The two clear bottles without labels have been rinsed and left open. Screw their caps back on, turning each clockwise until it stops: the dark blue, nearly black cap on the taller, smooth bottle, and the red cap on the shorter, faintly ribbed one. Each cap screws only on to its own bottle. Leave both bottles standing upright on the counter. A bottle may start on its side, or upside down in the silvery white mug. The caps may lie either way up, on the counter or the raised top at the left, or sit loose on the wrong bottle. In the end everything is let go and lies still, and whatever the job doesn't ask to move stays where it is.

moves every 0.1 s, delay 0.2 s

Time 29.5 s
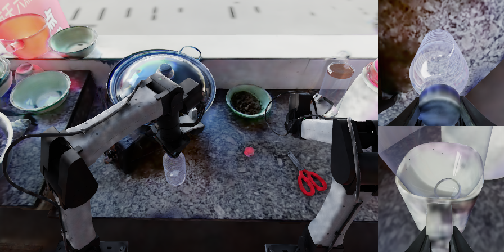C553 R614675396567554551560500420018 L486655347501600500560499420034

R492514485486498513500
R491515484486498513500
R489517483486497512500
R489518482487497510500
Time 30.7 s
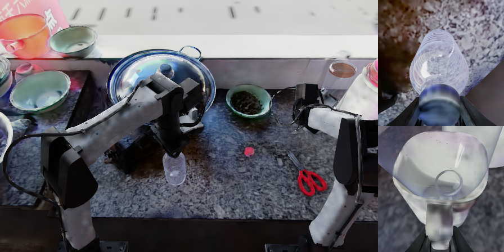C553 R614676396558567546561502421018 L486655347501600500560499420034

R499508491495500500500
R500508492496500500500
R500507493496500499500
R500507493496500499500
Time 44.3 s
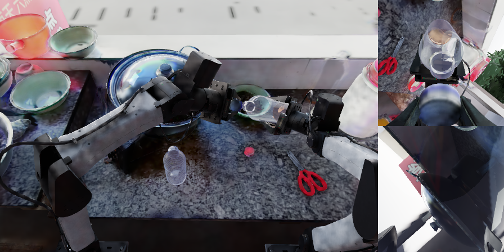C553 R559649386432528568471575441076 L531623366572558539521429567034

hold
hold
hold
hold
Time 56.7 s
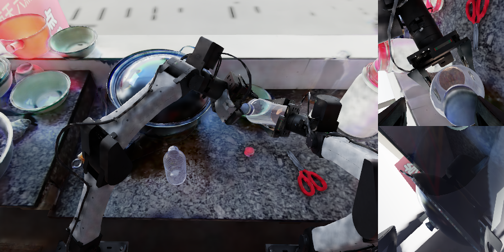C553 R558651385432530567472574438077 L542627369586551495449584480061

R503498503 L499521509498497506500
R502498502 L498521508498497506500
R501498502 L497521507498497506492
R500498501 L497521506498497506492
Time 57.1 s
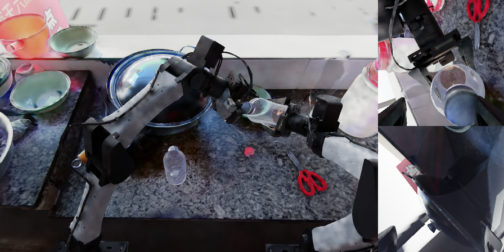C553 R559651385432530567471573438077 L543627370586551495449584480061

R500498501 L497520506498497506484
L497519506499497506484
L498518506499497505484
R498501499 L499516506499498504484
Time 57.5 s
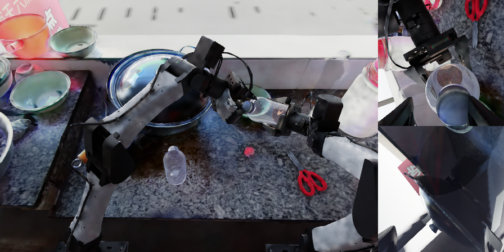C553 R560650386433529568470573439077 L542628370585553496447582479041

R497502499 L499515506499498503484
R497502498 L500513505500499503484
R496503498 L501511505500499502486
R495503497501498498490 L502509504501499502489
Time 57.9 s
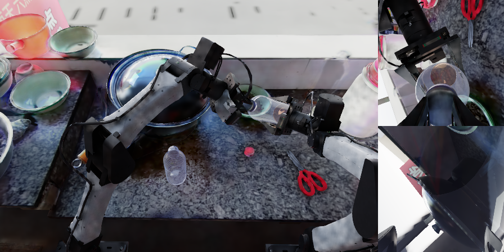C553 R560649386434529569468573439077 L541630370584555496446581477017

R494503497501497498490 L502508504501499501492
R494504496501497497490 L502508505501499501495
R494504496501497497490 L502508505
R494504496501497497490 L502508505
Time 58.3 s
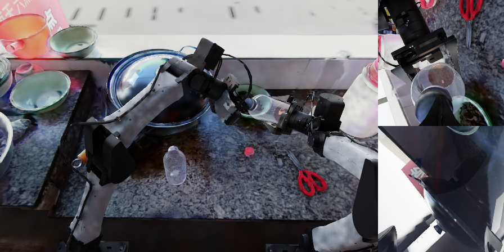C553 R561649387434529570468573440077 L541630370584555495446581477000

R494504496501497497490 L502508505
R494504496501497497490 L502508505
R494504496501497497490 L502508505
R494504496501497497490 L502508505
R494504496501497497490 L502508505
R494504496501497497490 L502508505
R494504496501497497490 L502508505
R494504496501497497490 L502508505
R494504496501497497490 L502508505
R494504496501497497490 L502508505
R494504496501497497490 L502508505
R494504496501497497490 L502508505
R494504496501497497490 L502508505
R494504496501497497490 L502508505
R494504496501497497490 L502508505
R494504496501497497490 L502508505
R494504496501497497490 L496503503
R494504496501497497490 L490499500
R494504496501497498490 L485494497501499501540
R494504496500497498490 L481489495502499502540
R496504497 L482487497502499501540
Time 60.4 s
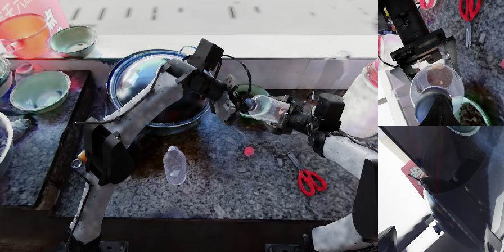C553 R560649387434528569469574440077 L540631369583556494445580476027

R497505497 L485482500504499499519
R499506497 L488480501505498498511
R499508497 L491478502506498497500
R499508497 L492478504506498497500
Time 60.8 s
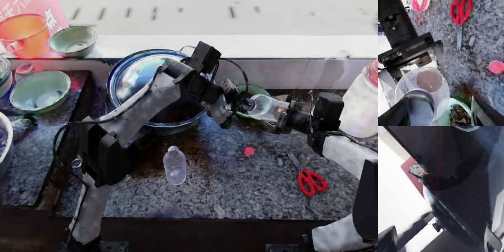C553 R559648386433528569470575441076 L537633367581558493442577474057

R501508497 L493477505506498497500
R501507498 L494477505506498496500
R501507498 L494476506507498496500
R501506498 L495476506507498496500
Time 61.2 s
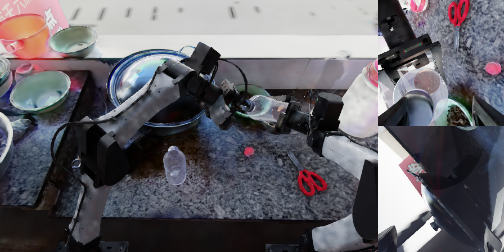C553 R559648386433528568471575441076 L537634367581559492442577473057

R502506499 L495478505507499496500
R505506501498503500490 L497483504505499497500
R509508503497505500490 L498488502503500497500
R515511507496509499490 L497491498
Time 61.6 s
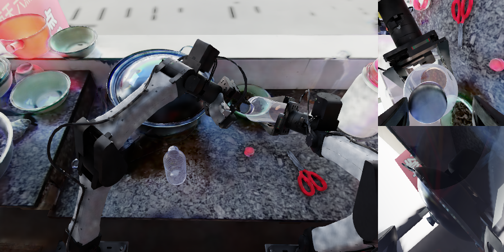C553 R555647384427526563475576440076 L537630368582557497444579477057

R516512508496509499490 L497492497
R513512507496508499490 L497494496
R512511506496507500490 L498497496
R510510505496506500490 L499500496
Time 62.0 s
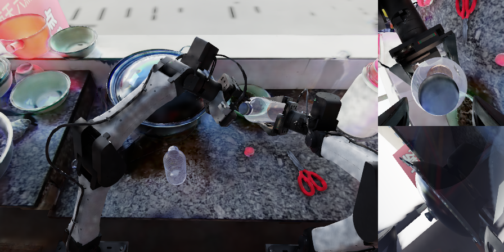C553 R556647384429527565474576440077 L536628368583556498445581478057

R506508503497504500490 L500502496
R502505502 L500502497
R500504501 L499502498
L499503498
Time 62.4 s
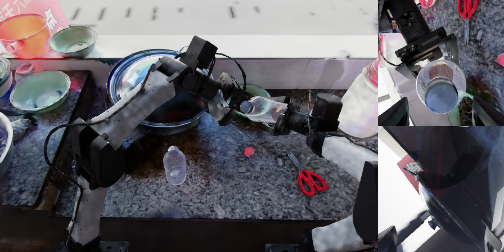C553 R558649385432529568472575440077 L537627368583555498445581478057

L499503499
L500502499
L500502500
L500502500
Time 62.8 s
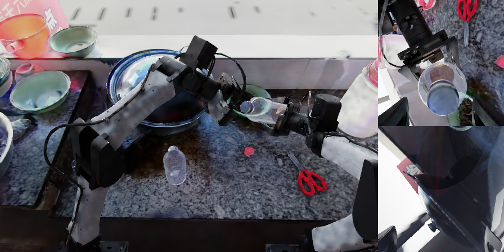C553 R558650386433529568471574439077 L536627368583556497445581478057

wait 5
L504504503
L507507506
L512512510
L517518513
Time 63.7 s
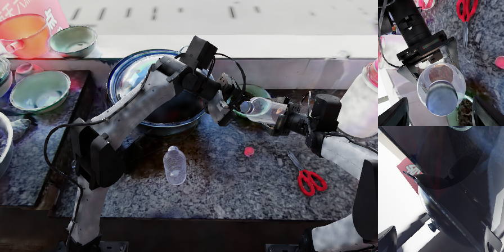C553 R558650386433529568471574439077 L536626368583555497446581478057

L517523512
L515524510498500502500
L511517507
L508510505
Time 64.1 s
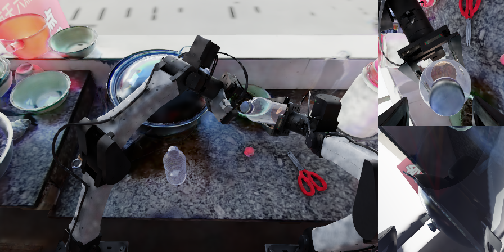C553 R558650386433529568471574439077 L539630371583556497445581478057

L507508504500499501492
L507508504499499501492
L506509505499499501484
L506511504499499502484
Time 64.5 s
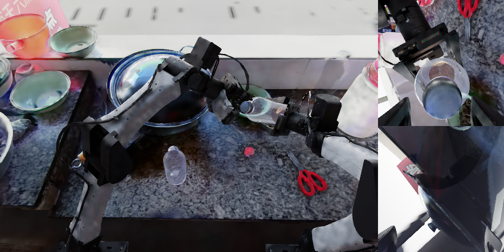C553 R558650386432529568471574439077 L539629371583555497446581478050

L505513503499500502484
L505508503500500501484
R498499499 L504505501500500500484
R498499498 L503505501500500500484
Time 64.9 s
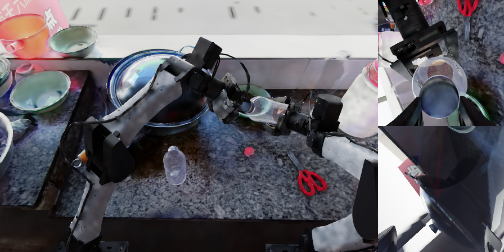C553 R560650386434529569471574440077 L540631372583556497445580477033

R497499498 L503505501500500500492
R497499498 L503505501500500500492
R497499498 L503505501500500500492
R497499498 L503505501
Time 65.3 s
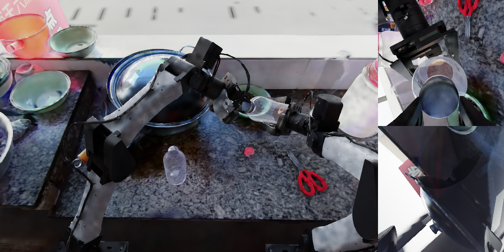C553 R560650386434530569470574440077 L540631372583556497445580477033

R497499498 L502504500
R497498498 L502504500
R497498499 L502503500
R496496499
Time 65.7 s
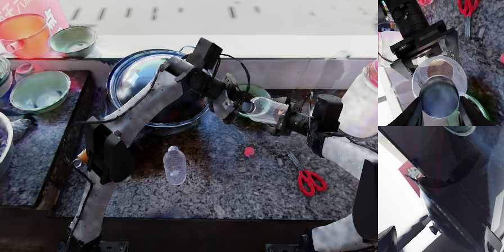C553 R560651386434530569470574439077 L540632372583556496445580477033

R496496499
R496495499
R496496499
R496496499
R496496499
R496496499
R496496499
R496496499
R496496499
R496496499 L501501500500500501520
R496496499 L501501500501500501520
R497496500 L500500500500500501513
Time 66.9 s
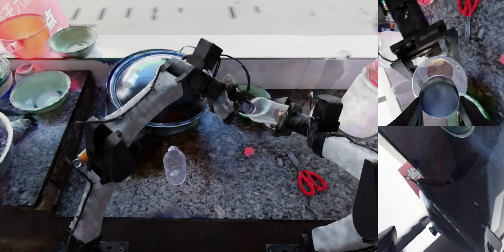C553 R560651386434530569471574439077 L541632372583555496445580477039

R511500505500505499490 L494492500
R515501506499507498490 L492487501
R513502506499506499490 L493487500
R512502506499506499490 L494489499
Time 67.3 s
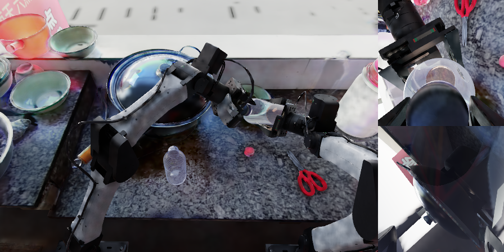C553 R555649384428528564474574438077 L543635372582557496444580477052

R510502505499505499490 L496493499
R506501504499504499490 L496496499
R503501502 L498496499
L498495499
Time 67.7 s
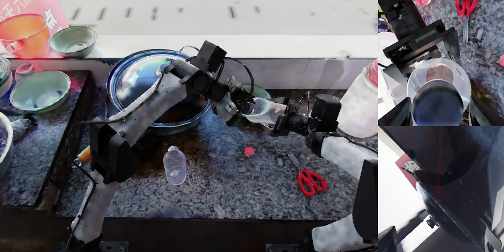C553 R558650385431529567472574439077 L542634372582557496444579477052

L498495499
L498495499
L498495499
L499495499
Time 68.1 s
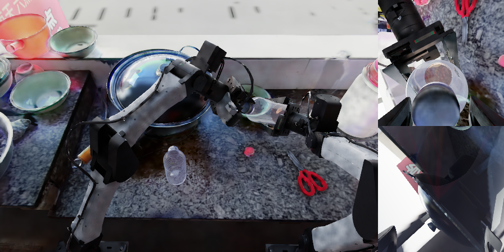C553 R558650385432529568471574439077 L542634372582557496444579476052

L499495499
L499495499
L499495498
L499495499
L500495498
L500496499
L500498499
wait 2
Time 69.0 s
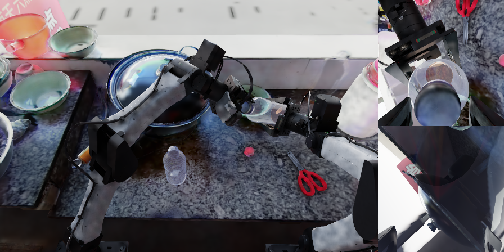C553 R558650385432529568471574439077 L542633372582557496444580477052

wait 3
L500500500501500500492
L500500500501500500492
L500500500500500500484
L501501501500499500484
L501503501500499500484
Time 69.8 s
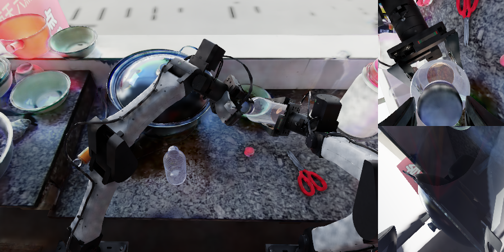C553 R558650385432529568471574439077 L541632371583556496444580478039

L502502501500499500484
L502502501500500500492
L502502501500500500492
L502502501500500500492
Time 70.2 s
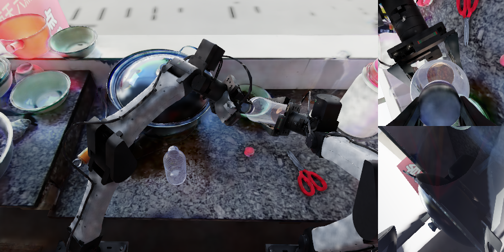C553 R558650385432529568471574439077 L541632371583556496444580478034

L501502501
L501502501
L501502501
L501502501
L501502501
L501502501
L501502501
L501502501
L501502501
L501502501
L501502501
L501502501
R500500500500499500522 L501502501
R500500500500500500522 L501502501
R500500500500500500515 L501502501
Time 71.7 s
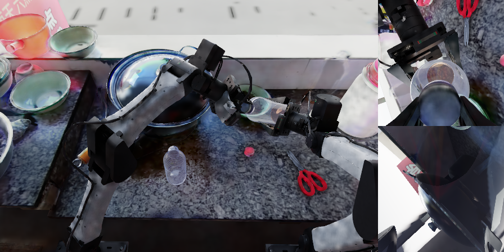C553 R558650385432529567471574439082 L541632371583556496445580478034

L500502500
L500503500
L500503500
L500503500
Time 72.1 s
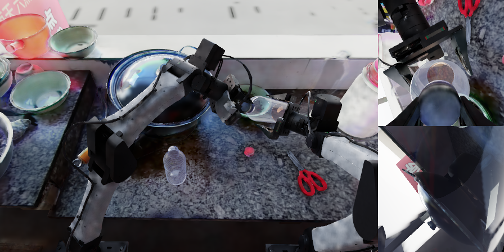C553 R558649385432529567472574439097 L542632372583556496445581478034

hold
R505501498501500501500
R510500495
R522500486504498504500
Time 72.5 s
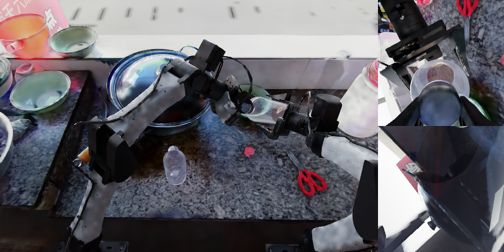C553 R558649385432529567472574439097 L542633372583556496445580478034

R531502477505496506500
R542505466505494508500 L497497494496496502490
R545506460504492510500 L495495490492492504490
R544505457498492509492 L488490478482483509490
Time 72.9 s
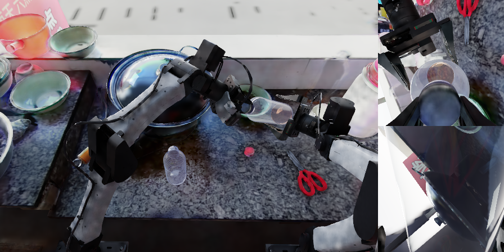C553 R570648382432522570467576443097 L542633372583556496445580477034

R538506455491492508492 L481480466474475512490
R523509461481494506484 L477470453467464515490
R512513467474496504484 L474464447462456517490
R495527473467497504484 L474471449460448519490
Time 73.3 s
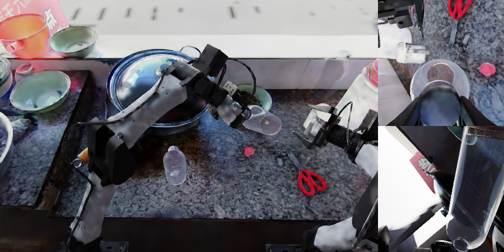C553 R589645373432522569467575443081 L539634363574567498444560443034

R486536479462498502485 L474483454459442520490
R482539484462500499490 L475494460463437521490
R481537490463501496500 L474498463466434520490
R482536493465503494500 L476501470474439518490
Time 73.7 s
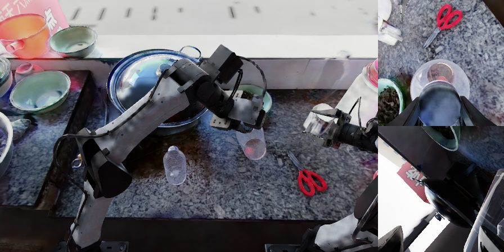C553 R589648370432539562470562427062 L537630349561579502470526408034

R486535495466505493500 L478507478480445516490
R489535495467507491500 L481517489486459514490
R490536496467508489500 L484525497491471512490
R492534495470509489500 L487524503495482509490
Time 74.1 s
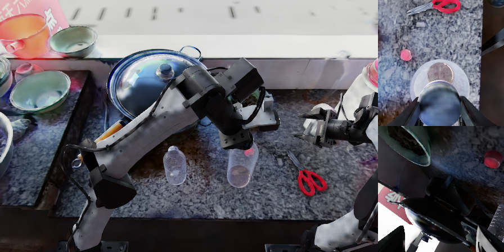C553 R582655371439563549477545414062 L534631338545589509520500402034

R494532494472509489500 L490517504499489505490
R498529492477509492500 L495502504502494500490
R499525492480507494500 L495500504502497500490
R501521490484506497500 L496499504502498501490
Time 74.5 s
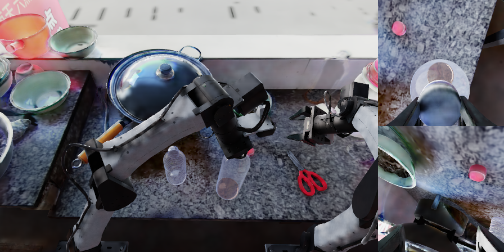C553 R580659373449576541478535409062 L532637338539592510530497405034

R500518490487504499500 L495500503
R499516490489503501500 L495499502
R498515490490502501500 L495499502
R497514490490502502500 L495500502
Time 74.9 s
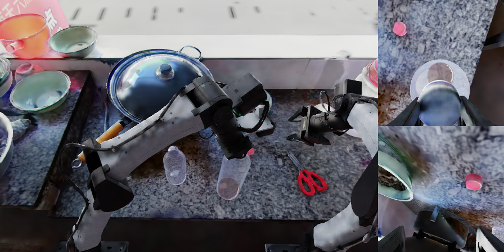C553 R581660373454580539476531408062 L532637338539592510531497405034

R497514490490502502500 L496499502
R497512491491501502500 L496499501
R498509493494501501500 L496499501
R499504496497500501500 L496500501
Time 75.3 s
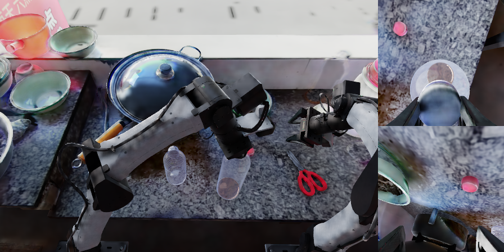C553 R580663371454582535474525407062 L532637338539592510531497405034

R499501498 L496500501
L497500500
L498499500
L498499499
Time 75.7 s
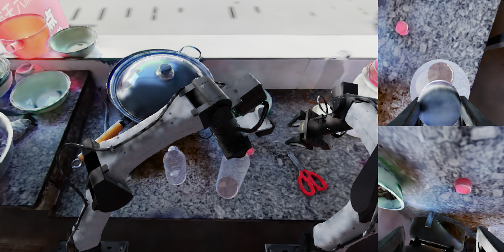C553 R580664370454582533474523406062 L532637339538592511532499405034

L498499499
L498499499
L498499499
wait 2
L500500500
L500501500
L500501500500500499529
L500502499500500499529
L501501499500500499519
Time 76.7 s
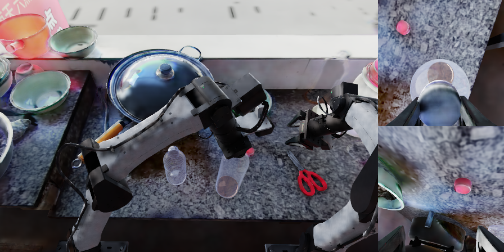C553 R580664370454582533474523406062 L531637339537592512532499405043

L504498499
L505496499500501497500
L505496499500501497500
L505496500500501497500
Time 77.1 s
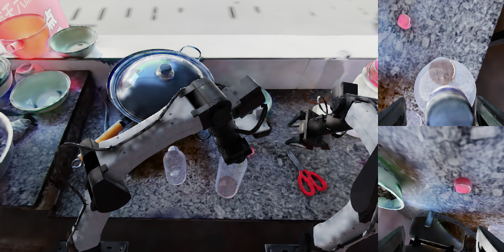C553 R580664370453582533474523406062 L530639339535593512533500405061

L505496500500501497500
L501494498500500497500
L498492496
L489486493
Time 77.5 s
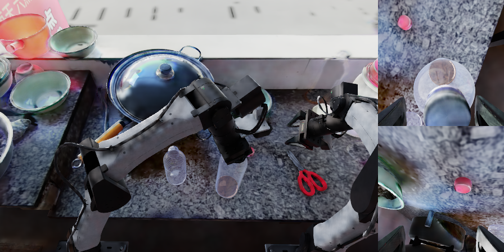C553 R580664370453582533474523406062 L530638339537592513533500405061

L482483490
L475484489505500498536
L469486489510499497536
L470491496521495492518
